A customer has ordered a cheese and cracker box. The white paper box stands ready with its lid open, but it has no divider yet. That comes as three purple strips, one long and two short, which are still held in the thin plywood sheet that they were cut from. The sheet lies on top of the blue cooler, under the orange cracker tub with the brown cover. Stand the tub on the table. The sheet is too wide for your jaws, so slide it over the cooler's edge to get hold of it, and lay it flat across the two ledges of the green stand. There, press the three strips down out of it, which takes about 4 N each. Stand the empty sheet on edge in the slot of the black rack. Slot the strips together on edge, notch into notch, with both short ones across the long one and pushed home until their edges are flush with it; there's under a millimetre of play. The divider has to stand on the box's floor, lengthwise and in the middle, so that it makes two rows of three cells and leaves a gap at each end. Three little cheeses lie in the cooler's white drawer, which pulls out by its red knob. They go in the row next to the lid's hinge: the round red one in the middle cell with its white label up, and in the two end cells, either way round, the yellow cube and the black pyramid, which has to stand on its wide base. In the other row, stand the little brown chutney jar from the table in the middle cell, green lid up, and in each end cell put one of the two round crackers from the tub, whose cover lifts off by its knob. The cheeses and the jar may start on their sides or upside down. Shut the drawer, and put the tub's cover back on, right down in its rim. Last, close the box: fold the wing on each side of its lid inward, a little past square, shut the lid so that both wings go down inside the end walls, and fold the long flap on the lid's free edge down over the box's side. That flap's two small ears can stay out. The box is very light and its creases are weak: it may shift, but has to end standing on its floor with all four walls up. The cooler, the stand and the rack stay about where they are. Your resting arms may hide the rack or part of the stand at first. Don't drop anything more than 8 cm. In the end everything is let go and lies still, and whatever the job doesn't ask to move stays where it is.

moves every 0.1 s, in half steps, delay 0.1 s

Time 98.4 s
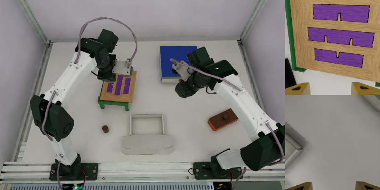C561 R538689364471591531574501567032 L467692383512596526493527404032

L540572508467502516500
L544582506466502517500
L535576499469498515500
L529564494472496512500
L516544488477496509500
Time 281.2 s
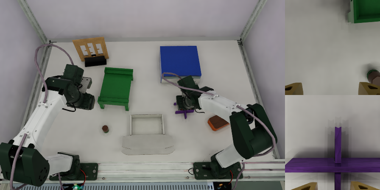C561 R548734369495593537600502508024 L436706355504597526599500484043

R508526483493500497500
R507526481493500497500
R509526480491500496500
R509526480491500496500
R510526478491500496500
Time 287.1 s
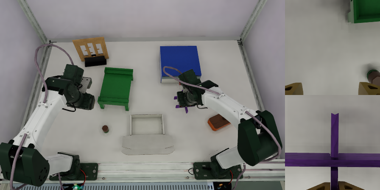C561 R545720366494593535599500516004 L436706355504597526599500484043

R441468459497442499497
R436470465498440501497
R433468471503440505497
R429466473504438507497
R428464474504438507497
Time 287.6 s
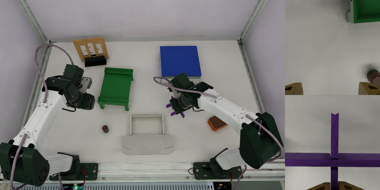C561 R536720358487595528588498547004 L436706355504597526599500484044

R426464475505438508497
R426464475505438508497
R425468474503438508497
R425470474503438508497
R423474475501438506497
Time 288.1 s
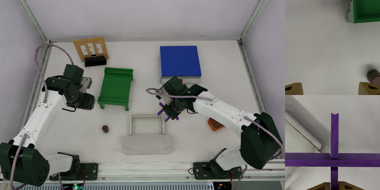C561 R525718352477595522566499575004 L436706355504597526599500484044

R425478471500436504497
R424478469499436506497
R426478468499436506497
R426478468499436506497
R427480465499436506497
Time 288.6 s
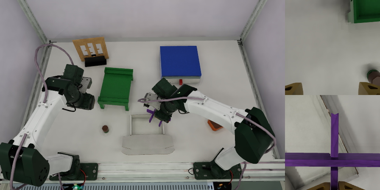C561 R513718347471595513536499593004 L436706355504597526599500484044

R428480464499438506497
R447480472497454507497
R455490476497460507497
R460498480497466507497
R459502479497466507497
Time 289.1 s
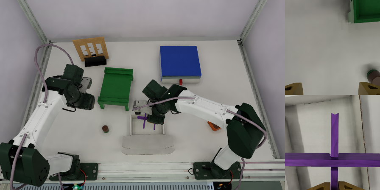C561 R506719343469595504511499599004 L436706355504597526599500484044

R459496483497472507497
R464492492499480510497
R467492497499486510497
R469496500500490512497
R471502499499490510497
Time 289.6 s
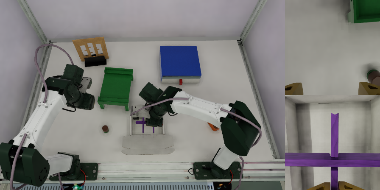C561 R504722341470595501502500600004 L436706355504597526599500484044

R475506497499490510497
R478510495498492508497
R481508493497492507497
R481502493495492508497
R481498493495492508497
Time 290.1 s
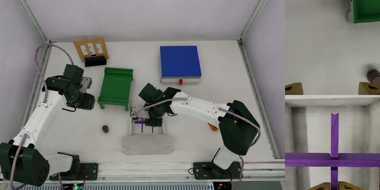C561 R503723342469595502502498600004 L436706355504597526599500484044

R481498493495492508497
R483498492497492507497
R483498492496494505497
R483498492496494505497
R483498492496494505497
R483498492496494505497
R484498493496494505497
R484498493496494505497
R485496495497494507497
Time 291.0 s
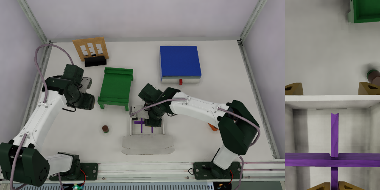C561 R502724341469595501501499600004 L436706355504597526599500484044

R485494495497494507497
R485492495499494506497
R486494497499494506497
R486494497499494506497
R486494497499494506497
R486494497499494506497
R486494497499496506497
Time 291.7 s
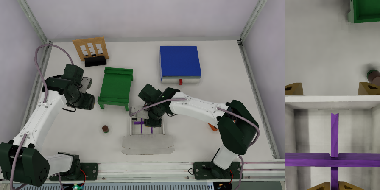C561 R502724341468595500500500600004 L436706355504597526599500484044

R489494497499496506497
R489494497
R489494497
R489494497
R492494498
R490494499
R492494498
R492494498
R492494498
R492494498
R492494498
R492496498
R493496500
R494496501
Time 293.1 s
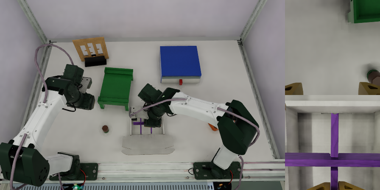C561 R501724341466594499499500600004 L436706355504597526599500484044

R494496501
R496496500
R496496500
R494496501
R496496500
R497496502
R497496502
R495496503
R495496503
R497496502
R497496502
R497496502
R495496503
R497496502
R497496502
R497496502
R497496502
R497496502
R497496502
R497496502
R497496502
R497496502
R497496502
R497498502
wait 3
R501502502
R504502502
R507504503
R509506504
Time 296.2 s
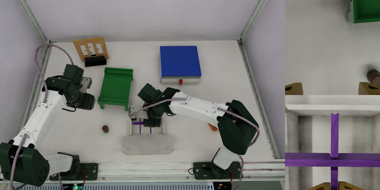C561 R501723341466594499498500600004 L436706355504597526599500484044

R512506504
R514508503
R514514500
R514518500
R516524499
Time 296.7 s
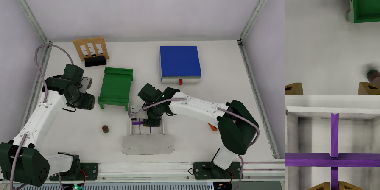C561 R500723341464593500496499600004 L436706355504597526599500484044

R518530498
R520534497497502495497
R518534498497502495497
R518530498497502495497
R520526497497504495497
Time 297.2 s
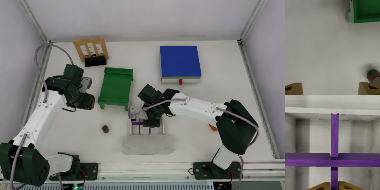C561 R500725341464593500496499600004 L436706355504597526599500484044

R520522497497504495497
R521520496497504495497
R521520496497504495497
R521520496497504495497
R521518496497504495497
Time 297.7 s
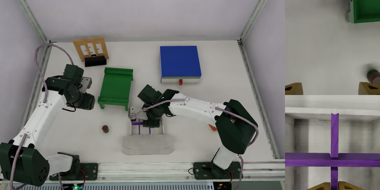C561 R500726341464593500496498600004 L436706355504597526599500484044

R521518496497504495497
R521518496497504495497
R521518496497504495497
R521518496497504495497
R521518496497504495497
R518512498497504495497
R511504503
R507500503
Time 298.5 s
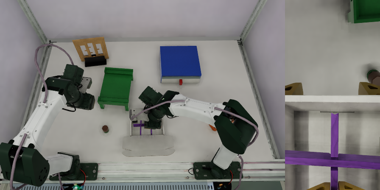C561 R501728340465594499497500600004 L436706355504597526599500484044

R507500503
R507500503
R507500503
R506500501
R506500501
R506500501
R506500501
R506500501
R504500502
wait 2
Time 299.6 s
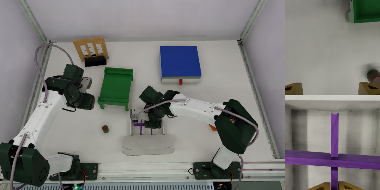C561 R502728341466594499497500600004 L436706355504597526599500484044

hold
R502502499
R502506499500498500497
R503508501
R503512501
R498516501
R497524502
R494528501
R492528503
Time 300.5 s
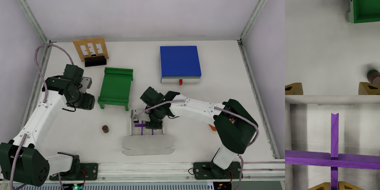C561 R503731340466594499498501600004 L436706355504597526599500484044

R493524504
R492522505
R492522505
R493522504
R493522504
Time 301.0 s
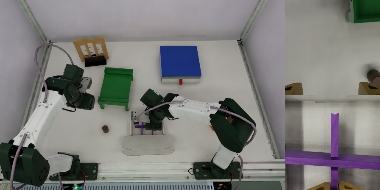C561 R503734341466594499498500600004 L436706355504597526599500484044

R495518503
R495512503
R495508503
R495508503
R495508503
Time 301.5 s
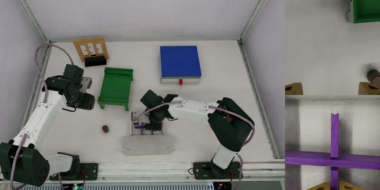C561 R503736341466594499498500600004 L436706355504597526599500484044

R497508502
R497508502
R497508502
R496508500
R496508500
R496508500
R496508500
R496508500
R497506499
R497502499
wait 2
R499500498500498500519
R499500498500498500519
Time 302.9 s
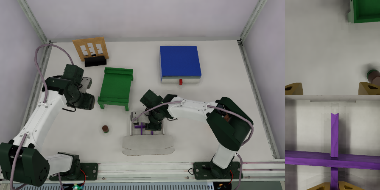C561 R502736341466594499497500600008 L436706355504597526599500484044

R499500498500498500514
hold
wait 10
R499492498 L522508482496514500500
R499482498 L542518462492528503500
R499472498 L558528445489538505500
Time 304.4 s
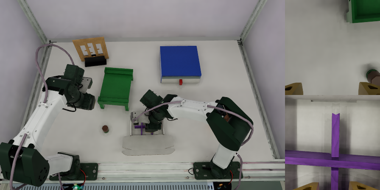C561 R502736341466594499496499600021 L439706354506597525598500479044

R499464498 L559534433485542507500
R497436502 L557534432485542507500
R495410503 L552534432485540507500
R497416502 L531526451490528506500
R501412497 L520534460486522508500
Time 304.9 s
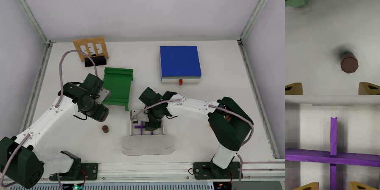C561 R501730342466594499496500600021 L453712343508598516588500453044

R506420494 L513540468485516509500
R506422494 L513548468483516511500
R504430495 L509544473485514509500
R506446494 L501538483488508507500
R507458493 L500532493490504506500
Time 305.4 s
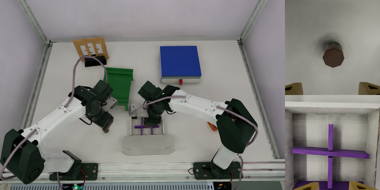C561 R501722342467594498496500600021 L455718339504600508584500447044

R504464495 L499532494490504506500
R501464497 L499532494490504506500
R499464498503500505500 L499530494492504505500
R498462501503500505500 L499530494492504505500
R497462499503500505500 L497530492492504505500
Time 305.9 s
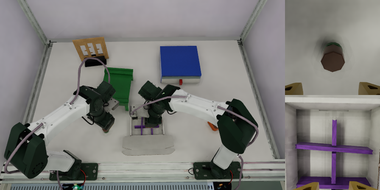C561 R502722341468595497496502600021 L455722339502600504584501446044

R498462501504500507500 L497526492493504504500
R498464501504500507500 L496520490495504503500
R498466501503500505500 L497514492495504503500
R498466501503500505500 L497512492495504503500
R498466501503500505500 L496512490495504503500
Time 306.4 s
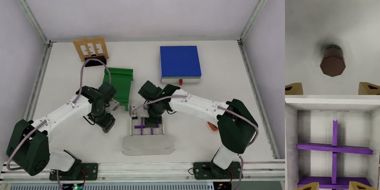C561 R502722341468595497496502600021 L455724339501600502584501446044

R498466501504500507500 L497510492497504502500
R498466501506500506500 L497510492
R498466501506500506500 L497510492
R499466503505500504500 L496510490497504502500
R499466503505500504500 L496510490495504503500
R499466503506500506500 L496510490495504503500
R499466503506500506500 L496510490497504502500
R499466503506500506500 L497510492
R498466501505500504500 L496510490497504502500
R499466503505500504500 L496510490497504502500
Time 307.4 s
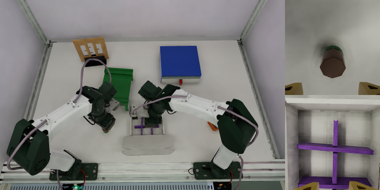C561 R502722341468595497496502600021 L455724340501600502584501446044

R499468503505500504500 L496510490495504503500
R498472501 L496510490495504503500
R500474500 L496510490495504503500
R499474503 L496510490497504502500
R499474503 L497510492
R499474503 L497510492
R499474503 L497508492
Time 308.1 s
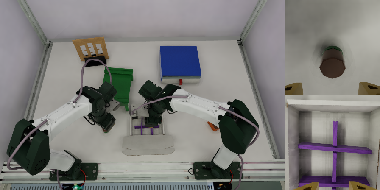C561 R502721341467594497496501600021 L455724339501600502584501446044

R498474501 L497508492
R499478503 L496508493
R500488500 L496508493
R502496499 L496508493
L496508493
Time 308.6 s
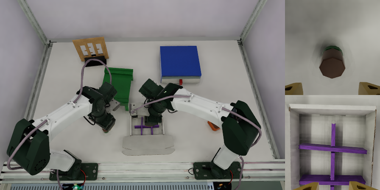C561 R502718342465594499496500600021 L455724339501600502584501446044

L496508493
L497506495
L498504497
hold
hold
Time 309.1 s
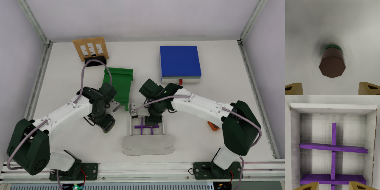C561 R502718341466594498496500600021 L455725339500600501584501445044

hold
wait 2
L499510498
L499518498
L501526497
L502526499
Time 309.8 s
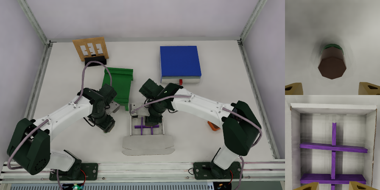C561 R502718341466594498496500600022 L454728338499600500583501445044

L504524502
L505522504
L506514506
L506514506
L506512506
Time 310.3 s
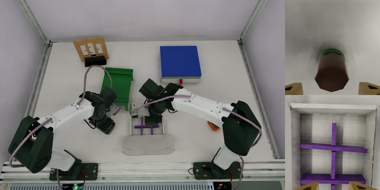C561 R502718341466594499496500600022 L454732338499600500583501445044

L505514504
L504514502
L504516502
L504514502
L504510502
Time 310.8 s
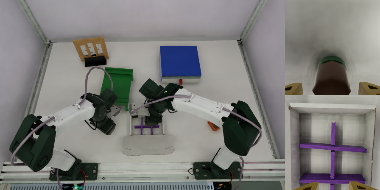C561 R502718342466594499496500600022 L454735338499600500583501445044

L505504504
L505500504
hold
hold
hold
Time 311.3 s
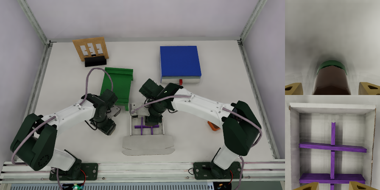C561 R502718342466594499496500600022 L455736338500600501583501445044

L503498501500500500495
L501498502500500500495
L501498502500500500490
L501498502500500500490
L501498502500500500490
L501498502500500500490
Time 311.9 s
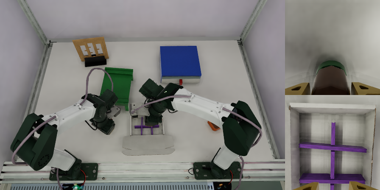C561 R502718342466594499496500600022 L455736338500600501583501445029

L501498502500500500490
L501498502500500500495
L501498502502500499495
L501498502502500499495
L501498502502500499505
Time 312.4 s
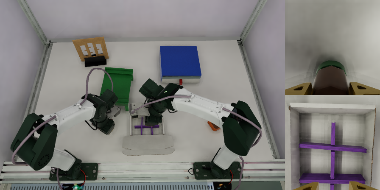C561 R502718342466594499496500600022 L455736338500600501583501445029

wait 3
R505490508488510507520 L501478502
R509480515477518512520 L501458502
R512474519468524517511 L501428502506500494500
R508474514464524518500 L502400503511500491500
R504482500463522516500 L500392500513500490500
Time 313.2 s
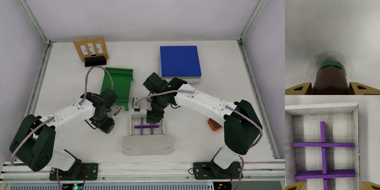C561 R504713347460592497506506600041 L455730339502600504583501445029

R505482497458522519500 L506396501514504482500
R507484500453526520500 L512404504516508473500
R503490498460520515500 L510432501510508478500
R502490499458520516500 L519440512513508471500
R500490500453522520500 L527448521514512465500
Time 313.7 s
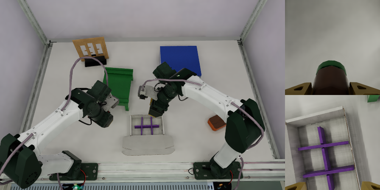C561 R506707349450586489517522596041 L458715341514598514581497441029

R506488506447526521500 L538446531519514455500
R506484510445530522500 L548442539525518449500
R504480507444528523500 L555442546529520444500
R501480506443528526500 L556446545531522443500
R503478508443530526500 L556448545531522443500
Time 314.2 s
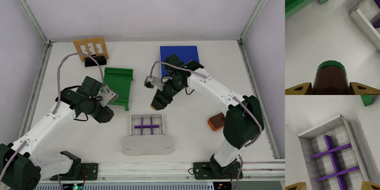C561 R509702354437576482530545584041 L463709346539590521574484435029

R503478508443530526500 L558444544531522443500
R504474510441530527500 L561438545535522443500
R503472512442530529500 L559436546537522442500
R504472514442530529500 L559432546537522442500
R502472515442530529500 L556428548538522439500
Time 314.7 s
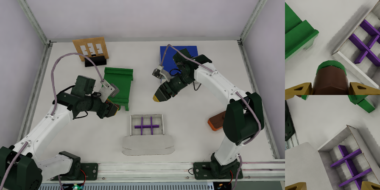C561 R512697358424562479537567564041 L471705353564572527562473426029

R502470518442530529500 L556424548538524439500
R503470520443530530500 L556428548538524439500
R505468523443530530500 L555430546536522440500
R504468526445530532500 L553428545536522440500
R504468526446530534500 L549420545536522440500
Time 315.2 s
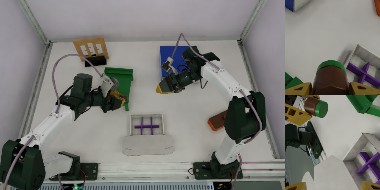C561 R515690362413546481538585536041 L480700360585545529544470416029

R505470527446530534500 L546416544538522439500
R506470525447530533500 L542414542538520439500
R506462525450530533500 L539414537539520441500
R499454524456530535500 L537410533541522441500
R492450526458530535500 L537406529543522440500
